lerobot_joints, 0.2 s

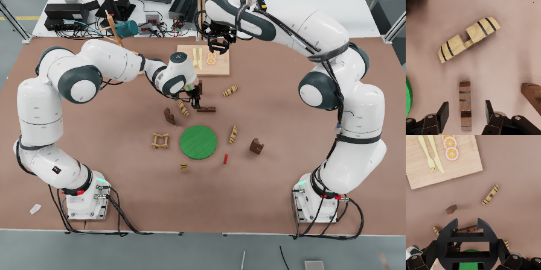R joints 40 28 0 -67 0 94 55, 531 -75 365, 0 0 -100, -25 -97 0, 83. L joints -34 32 -15 -111 5 152 -141, 432 18 69, 4 -20 -98, 100 1 4, 54. Camera -281 -27 1123, 44 2 -90, 2 -100 -1
{"right_j1.pos": 39.8, "right_j2.pos": 27.6, "right_j3.pos": 0.1, "right_j4.pos": -66.6, "right_j5.pos": 0.0, "right_j6.pos": 94.5, "right_j7.pos": 54.9, "right_grip.pos": 93, "left_j1.pos": -34.3, "left_j2.pos": 32.2, "left_j3.pos": -15.2, "left_j4.pos": -111.4, "left_j5.pos": 5.3, "left_j6.pos": 152.1, "left_j7.pos": -140.8, "left_grip.pos": 61}

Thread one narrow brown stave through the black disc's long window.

{"right_j1.pos": 39.7, "right_j2.pos": 27.1, "right_j3.pos": 0.2, "right_j4.pos": -67.4, "right_j5.pos": 0.0, "right_j6.pos": 94.8, "right_j7.pos": 54.5, "right_grip.pos": 49, "left_j1.pos": -33.9, "left_j2.pos": 34.5, "left_j3.pos": -15.7, "left_j4.pos": -108.9, "left_j5.pos": 2.2, "left_j6.pos": 150.5, "left_j7.pos": -137.7, "left_grip.pos": 61}
